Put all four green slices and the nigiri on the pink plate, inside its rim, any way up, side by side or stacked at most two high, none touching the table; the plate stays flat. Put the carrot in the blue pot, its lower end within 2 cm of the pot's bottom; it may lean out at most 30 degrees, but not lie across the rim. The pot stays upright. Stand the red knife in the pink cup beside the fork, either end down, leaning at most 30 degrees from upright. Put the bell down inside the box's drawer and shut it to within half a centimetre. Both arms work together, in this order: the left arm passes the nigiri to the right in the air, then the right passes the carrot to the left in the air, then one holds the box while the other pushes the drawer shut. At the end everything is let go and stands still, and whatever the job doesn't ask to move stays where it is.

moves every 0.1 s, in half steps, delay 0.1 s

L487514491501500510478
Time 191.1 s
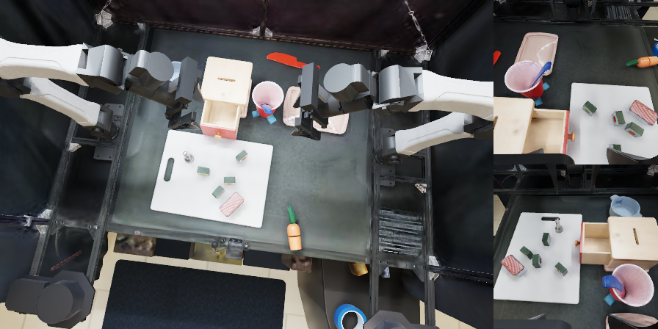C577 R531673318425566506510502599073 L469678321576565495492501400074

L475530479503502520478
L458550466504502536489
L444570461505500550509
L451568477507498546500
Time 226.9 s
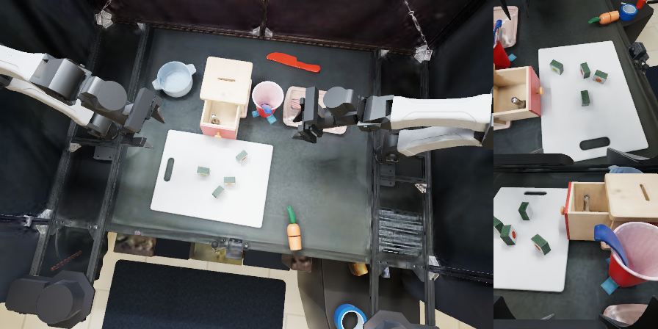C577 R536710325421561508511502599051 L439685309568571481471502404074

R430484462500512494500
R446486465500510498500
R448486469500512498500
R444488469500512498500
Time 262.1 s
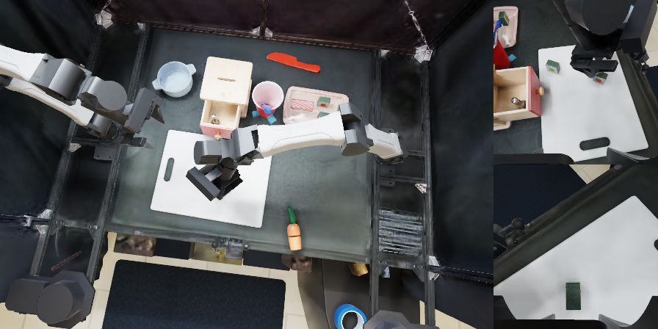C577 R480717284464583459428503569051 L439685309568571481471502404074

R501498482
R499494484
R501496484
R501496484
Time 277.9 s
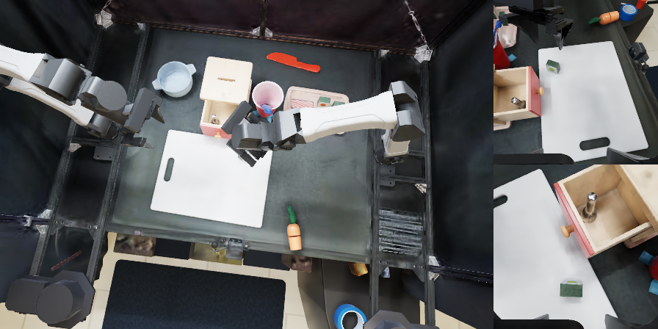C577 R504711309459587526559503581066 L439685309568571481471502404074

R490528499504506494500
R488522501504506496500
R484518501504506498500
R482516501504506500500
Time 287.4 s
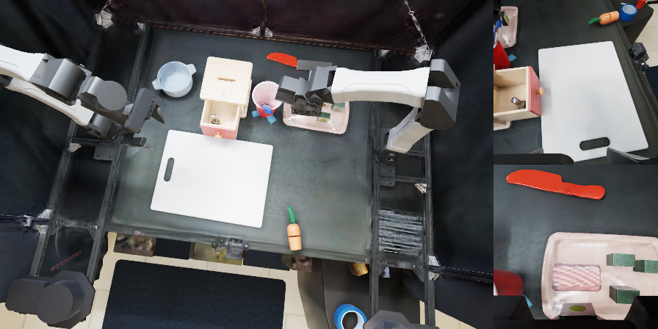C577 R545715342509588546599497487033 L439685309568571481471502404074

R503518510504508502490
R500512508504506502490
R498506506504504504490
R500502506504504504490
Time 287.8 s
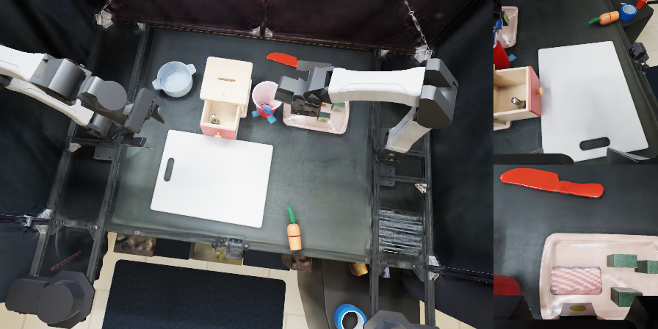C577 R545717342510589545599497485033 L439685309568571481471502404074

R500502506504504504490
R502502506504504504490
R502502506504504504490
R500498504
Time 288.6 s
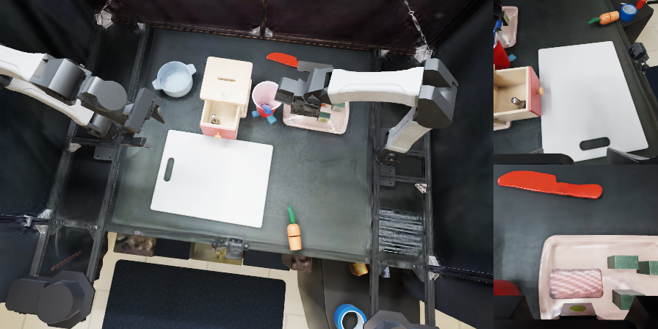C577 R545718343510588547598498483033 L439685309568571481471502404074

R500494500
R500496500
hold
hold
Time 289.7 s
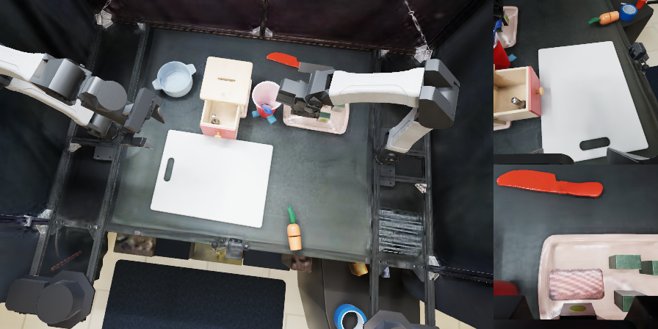C577 R546721343509588547598500482033 L439685309568571481471502404074

R492544496
R492536496
R494534496
R496534496
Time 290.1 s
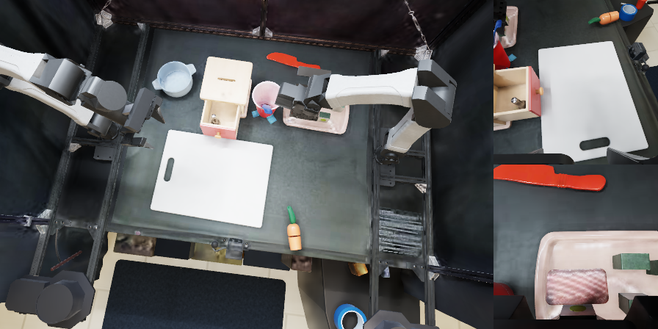C577 R545725343508588547598501482033 L439685309568571481471502404074

R498536496
R498536496
R500530496
R500524496
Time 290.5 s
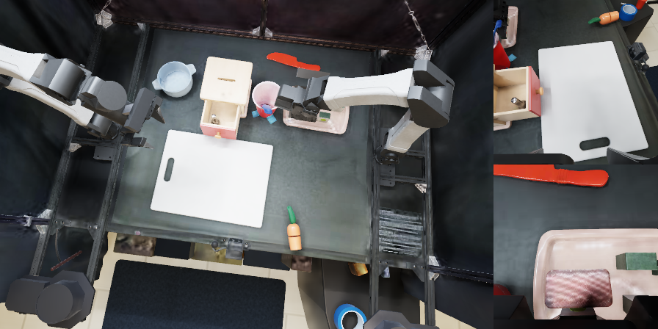C577 R545728343508588548598501482033 L439685309568571481471502404074

R500518494
R500518494
R502518494500498494490
R502518494500498494490
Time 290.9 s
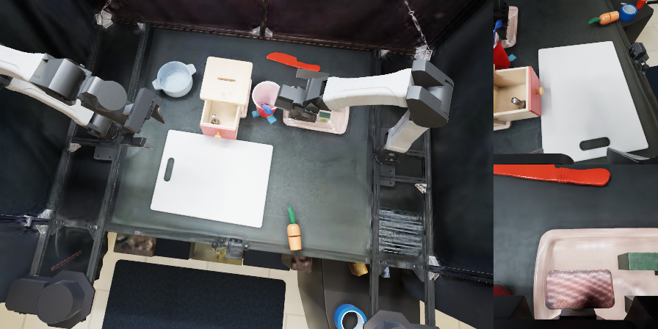C577 R545728343508588548598501482033 L439685309568571481471502404074

R502514496
R502508496
R500502496
hold
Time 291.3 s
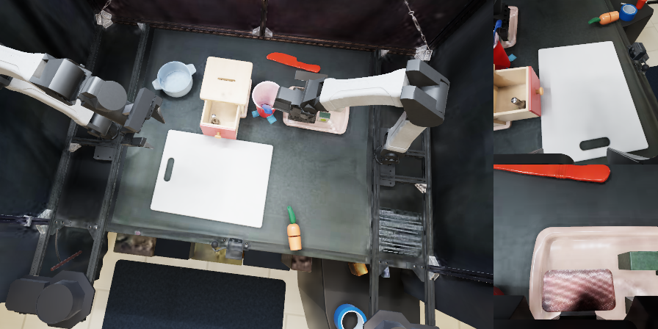C577 R545730343509588547598499482033 L439685309568571481471502404074

hold
hold
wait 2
R500500500498500500520
R500500500498500500520
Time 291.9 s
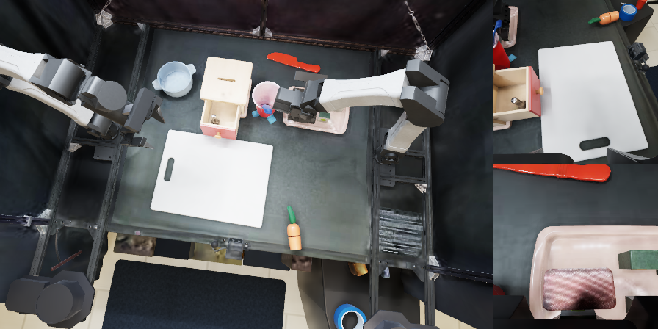C577 R545730343509587548598499483033 L439685309568571481471502404074

R500500500498500500520
hold
hold
hold
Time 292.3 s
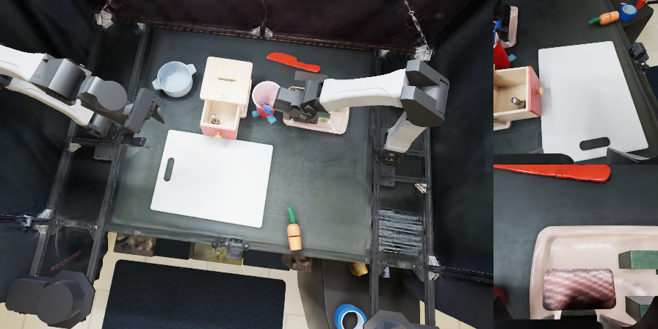C577 R545730343509587548598499483052 L439685309568571481471502404074

hold
R498470494
R497440490
R499412482498492498500
R497392476498482498500
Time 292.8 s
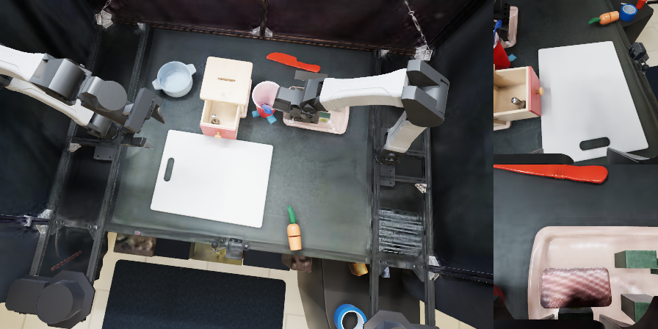C577 R545728342511588547598496483052 L439685309568571481471502404074

R506406462494468494500
R517430455491458488500
R529458448489452483513
R531474444487448481513
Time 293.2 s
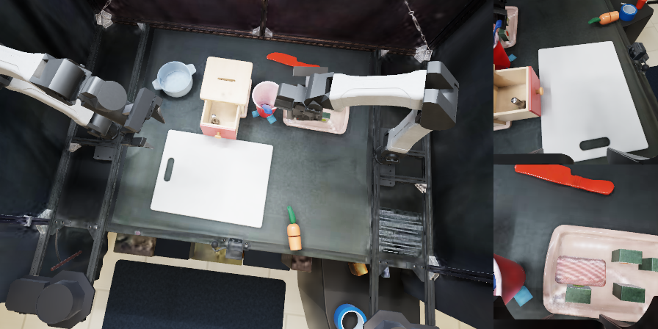C577 R545716338506588546600495497055 L439685309568571481471502404074

R527478442489446483506
R527482442489446483500
R527486440489446483500
R525490443489446483500
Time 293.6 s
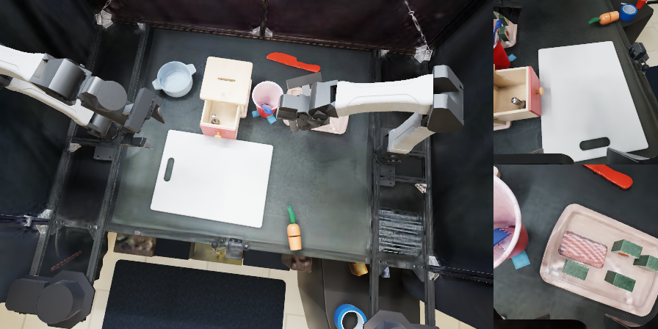C577 R548714329503590543596486523064 L439685309568571481471502404074

R523490443489444485500
R521488443491444484500
R519486443491446484500
R517488443491446484500
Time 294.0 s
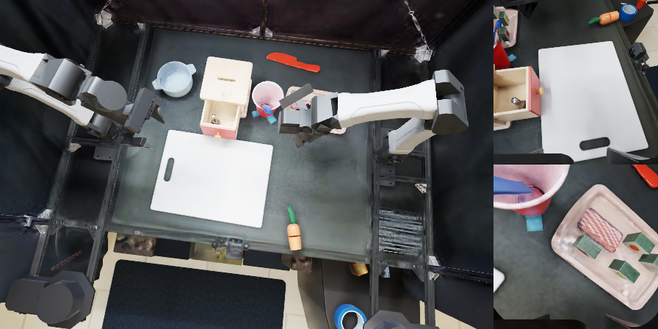C577 R550714320499592538583479551064 L439685309568571481471502404074

R515488445491446486500
R513488445491446486500
R511488445493446486500
R509486445493446486500
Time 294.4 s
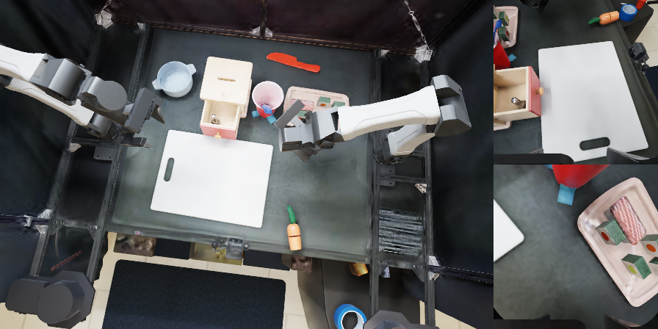C577 R551714312497594535567476570064 L439685309568571481471502404074

R505486446493446486500
R501488446493446486500
R497488444493446486500
R497490444493446486500
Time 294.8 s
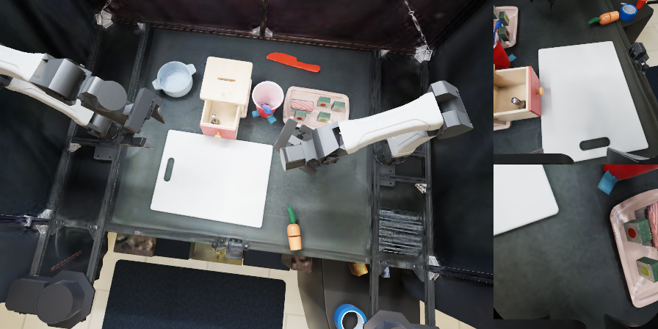C577 R553714304495595531544475586064 L439685309568571481471502404074

R497490444493446486500
R497490444493446488500
R497490444493444488500
R497490444493444488500
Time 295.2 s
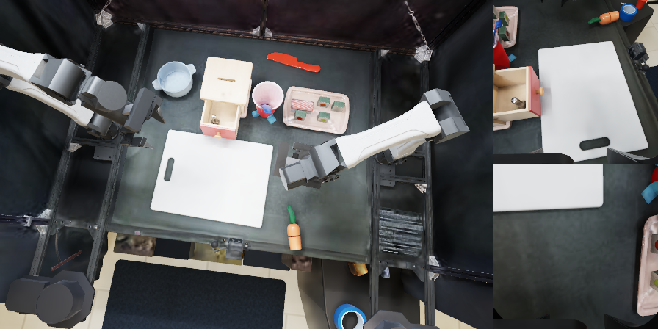C577 R552713295493596526518475595064 L439685309568571481471502404074

R495490444493444488500
R493490444495444488500
R493490444495444488500
R493490444495444488500
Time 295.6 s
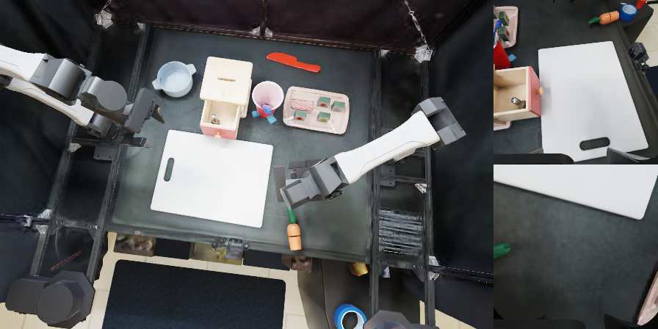C577 R552713287492597522490478597064 L439685309568571481471502404074

R493490446495444488500
R493490446495444488500
R493490446495444488500
R493490446495444488500
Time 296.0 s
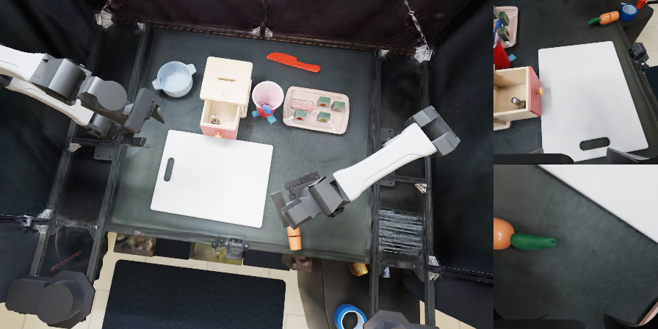C577 R550713278493598518463481591064 L439685309568571481471502404074

R493490446495444488500
R493490446495444488500
R491490446495442490500
R491492446495442490500
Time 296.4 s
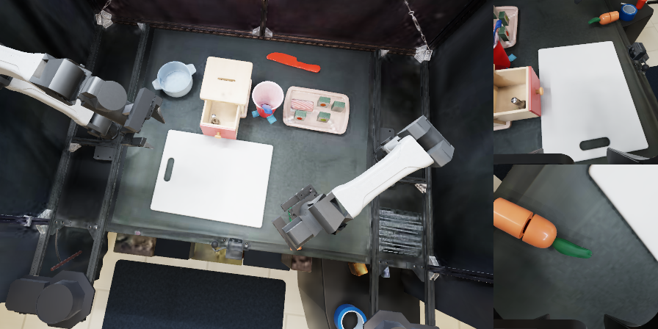C577 R549713270493599514439485578064 L439685309568571481471502404074

R489492447495442490500
R489492447495442490500
R487492447495442490500
R487492447495442490500
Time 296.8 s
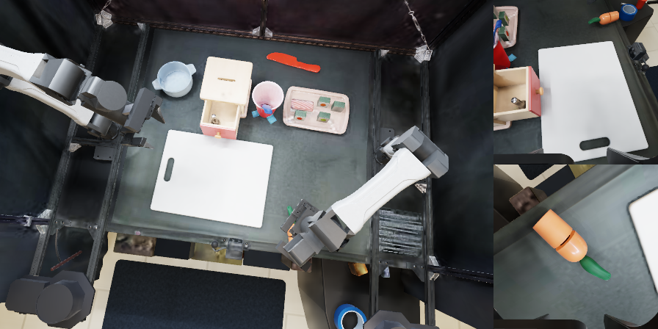C577 R546713262494599510419490558064 L439685309568571481471502404074

R485492447497442490500
R483492449497442490500
R483492451497440490500
R481492453497440490500
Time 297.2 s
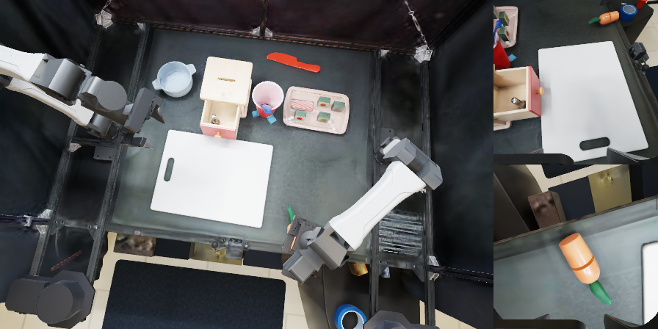C577 R543713253496600506406494535064 L439685309568571481471502404074

R481496455497440490500
R484500457497444490500
R490502469498456492500
R495508480500466492500
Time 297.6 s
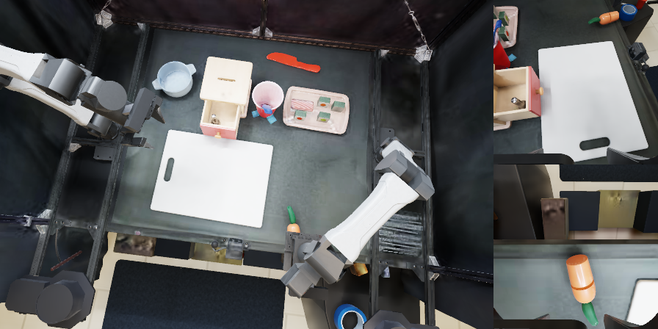C577 R539713246498600504400498509064 L439685309568571481471502404074

R497512486500476494500
R497514486498480496500
R495514486498484498500
R495514484498486498500
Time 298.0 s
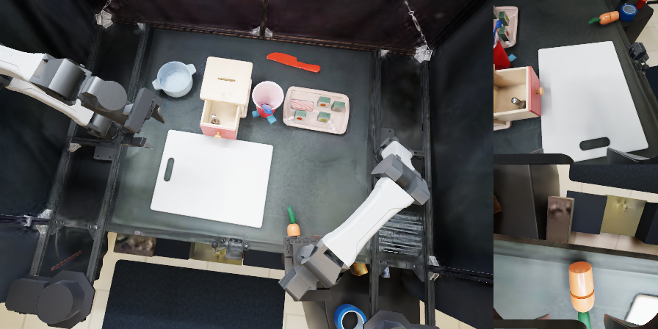C577 R538715245501600504400501498064 L439685309568571481471502404074

R495518484498486498500
R495522482498486498500
R497514482496488500500
R497508486496492500500
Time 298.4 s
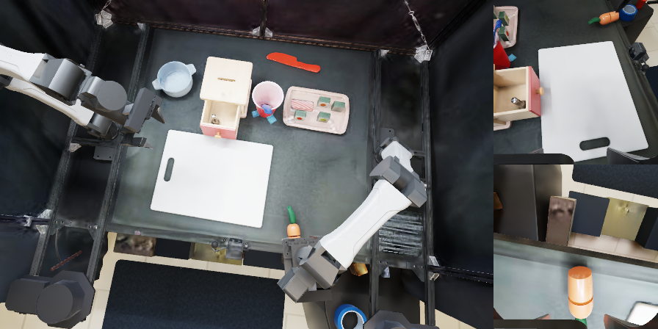C577 R538718244502600504400502493064 L439685309568571481471502404074

R499504490
R502504492
R502504494
R502504494
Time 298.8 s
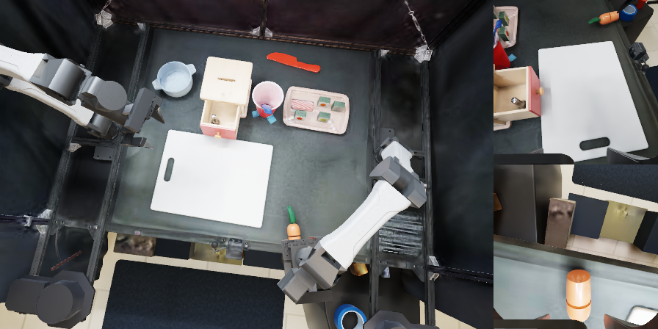C577 R537718243502600502400502491064 L439685309568571481471502404074

R502504496
R502504496
hold
hold
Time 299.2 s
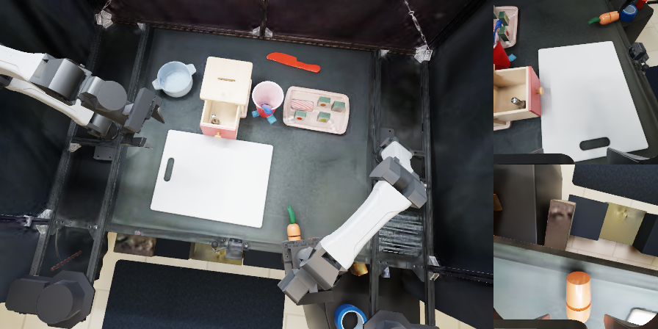C577 R537718242502600502401502490064 L439685309568571481471502404074

hold
hold
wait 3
R498518502
R496534502
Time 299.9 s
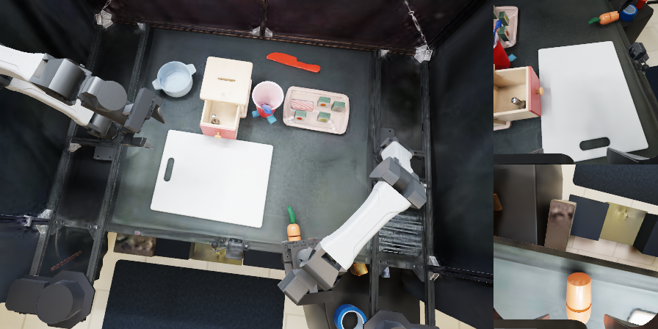C577 R537719242502600502401502490064 L439685309568571481471502404074

R496544502
R492538498
R490530497
R488522495
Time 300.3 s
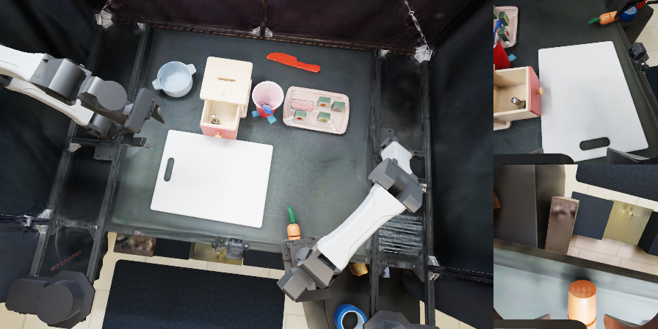C577 R538725243504600504401504489064 L439685309568571481471502404074

R490518497
R490516499
R492518498
R492518500
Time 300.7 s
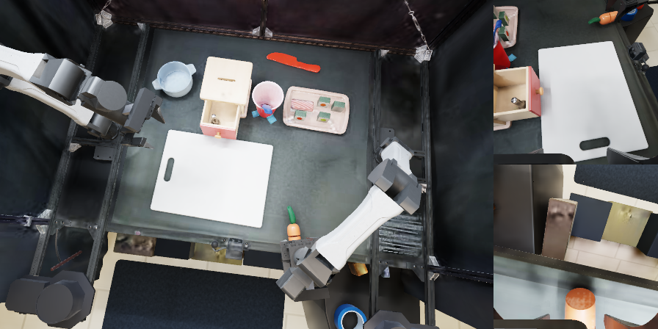C577 R538728242503600503401503489064 L439685309568571481471502404074

R494516500
R494510500
R494504500
R494500500
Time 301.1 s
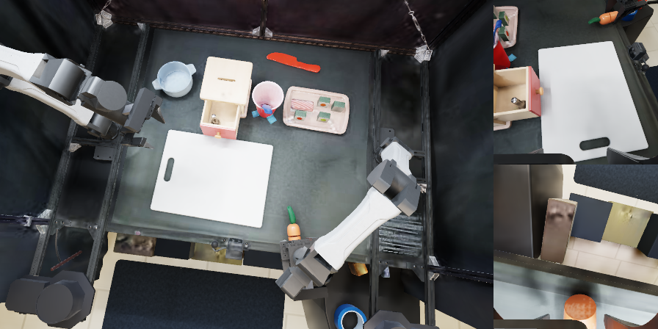C577 R537731242503600503401503489064 L439685309568571481471502404074

R494498502
R496498502
hold
hold
R500498500500500502460
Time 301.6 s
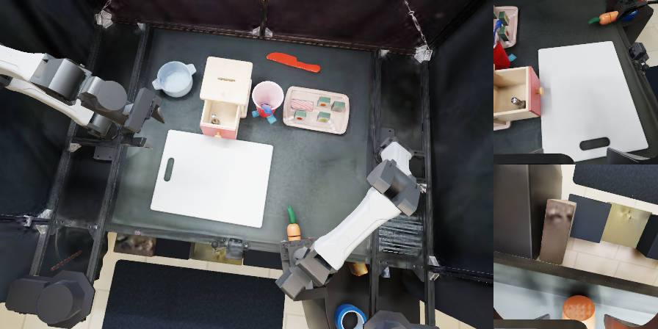C577 R537731242502600502401502489064 L439685309568571481471502404074

R498498500500500502460
R500498502500500500460
R498498502500500500468
R498496500500500502471
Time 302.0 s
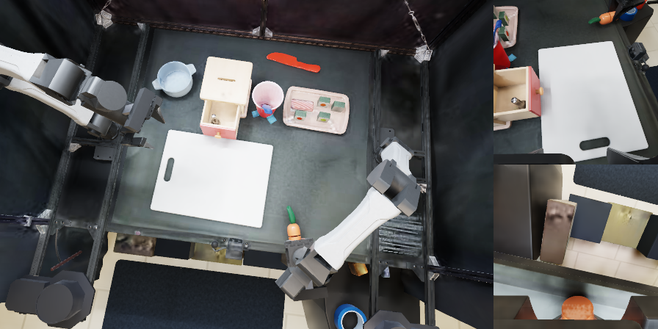C577 R537731242502600502401503489030 L439685309568571481471502404074

R498498500500500502471
R498498500500500502471
R498478502 L510498501494494500500
R496456502 L520498501490490501500
R481442523508500504490 L532496500486484501500
R464428544514498507490 L542492498482480499500
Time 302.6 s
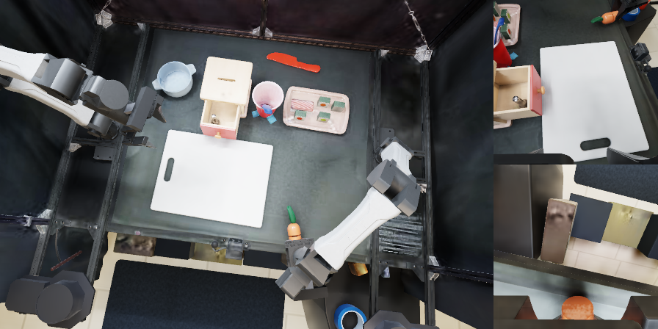C577 R537730242503600503401503489030 L440686310567572483474501403074

R461436548516498507490 L540486494482482495500
R456448567525496509490 L542480494480482493500
R454454577533494508490 L542476492479482491500
R450460579537492510490 L544476494480482493500
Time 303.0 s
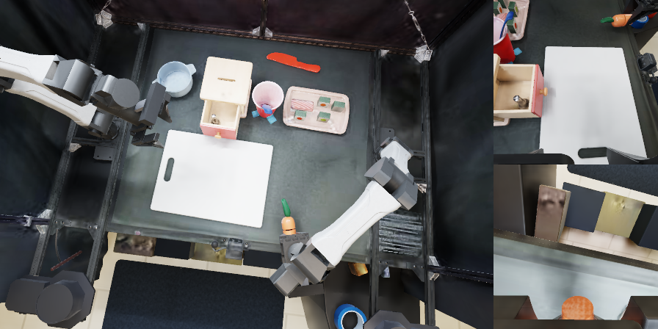C577 R531722248498600509401499488030 L445687310567572484483494402074

R447466583539490510490 L546478491480482493500
R445470587541490510490 L546476491478482493500
R445470587541490510490 L546478491477482491500
R439468588541490512490 L546478493477480491500
